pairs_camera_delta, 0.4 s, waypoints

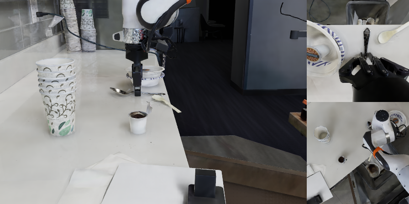R -54 -37 1069, 0 95 32, 3 32 -95, 30. Camera 324, 0 -95 -32

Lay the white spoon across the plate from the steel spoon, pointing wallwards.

position x=+7 y=-31 z=-18 rotation rx=+0.0 ry=+0.7 rz=+0.3 grip=+4
